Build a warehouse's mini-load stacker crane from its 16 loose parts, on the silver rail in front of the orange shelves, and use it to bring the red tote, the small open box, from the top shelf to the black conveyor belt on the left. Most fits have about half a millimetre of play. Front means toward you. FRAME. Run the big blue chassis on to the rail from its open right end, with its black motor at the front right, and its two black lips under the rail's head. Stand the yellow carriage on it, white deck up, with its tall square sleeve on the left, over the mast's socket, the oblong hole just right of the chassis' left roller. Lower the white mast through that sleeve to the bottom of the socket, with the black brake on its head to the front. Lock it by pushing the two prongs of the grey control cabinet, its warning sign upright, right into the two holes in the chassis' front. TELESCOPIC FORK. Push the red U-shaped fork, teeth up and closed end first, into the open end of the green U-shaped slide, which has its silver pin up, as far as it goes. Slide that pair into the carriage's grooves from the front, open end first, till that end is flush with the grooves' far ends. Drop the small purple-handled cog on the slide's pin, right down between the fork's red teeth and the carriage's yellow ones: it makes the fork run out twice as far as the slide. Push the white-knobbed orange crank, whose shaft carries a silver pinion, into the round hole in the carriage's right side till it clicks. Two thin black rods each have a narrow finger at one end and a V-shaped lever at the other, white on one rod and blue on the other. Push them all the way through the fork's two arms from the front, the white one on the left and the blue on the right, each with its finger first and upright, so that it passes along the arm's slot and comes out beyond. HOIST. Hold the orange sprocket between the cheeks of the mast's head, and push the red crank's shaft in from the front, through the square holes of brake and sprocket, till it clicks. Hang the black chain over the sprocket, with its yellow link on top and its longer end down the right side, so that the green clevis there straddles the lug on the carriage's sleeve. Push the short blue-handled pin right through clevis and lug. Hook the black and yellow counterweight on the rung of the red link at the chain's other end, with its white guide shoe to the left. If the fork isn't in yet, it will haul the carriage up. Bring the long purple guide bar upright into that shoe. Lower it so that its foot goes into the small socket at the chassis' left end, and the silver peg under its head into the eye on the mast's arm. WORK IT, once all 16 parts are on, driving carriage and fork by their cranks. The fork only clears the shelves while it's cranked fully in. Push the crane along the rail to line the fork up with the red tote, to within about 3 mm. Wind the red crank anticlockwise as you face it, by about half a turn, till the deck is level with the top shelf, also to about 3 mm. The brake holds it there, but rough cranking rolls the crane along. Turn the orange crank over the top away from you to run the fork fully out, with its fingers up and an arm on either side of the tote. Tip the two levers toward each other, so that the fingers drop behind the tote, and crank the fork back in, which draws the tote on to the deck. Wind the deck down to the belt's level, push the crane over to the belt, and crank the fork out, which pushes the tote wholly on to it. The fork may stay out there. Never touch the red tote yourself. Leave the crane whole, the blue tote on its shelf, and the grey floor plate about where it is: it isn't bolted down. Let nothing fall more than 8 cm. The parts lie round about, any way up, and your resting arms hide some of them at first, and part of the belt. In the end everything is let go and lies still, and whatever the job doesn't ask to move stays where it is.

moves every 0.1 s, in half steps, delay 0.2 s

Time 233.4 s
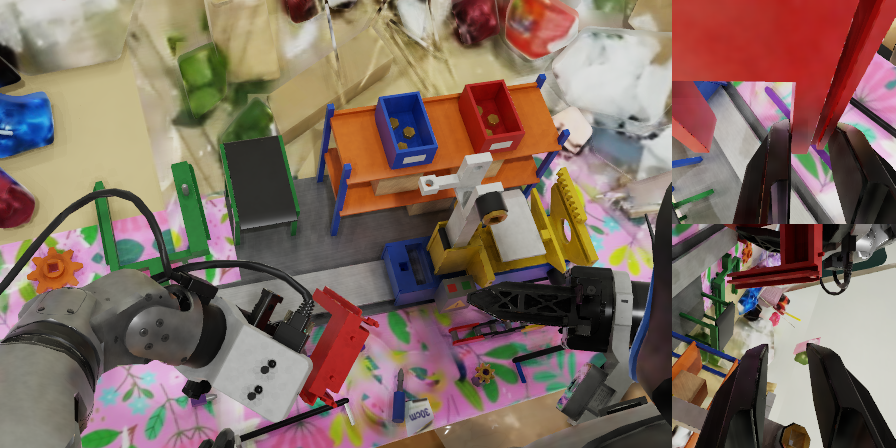C563 R542638305404522516474408470021e620599297 L512662297569572503460542419019e473600264

L538482514492494474490
L536482513494496476490e508524507
L533482514494494476490
L536478519496494475490
L536476524499494474490
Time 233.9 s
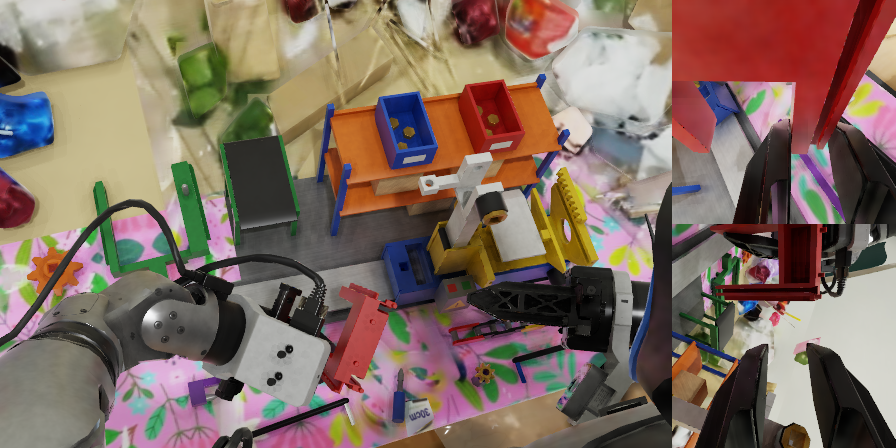C563 R542638305404522516474408470021e620599297 L518662297579562500469539413019e475604267

L534478519498494476490
L530478517497494478490
L529480515497496480490
L527482514496496482490
L523484513497496484490
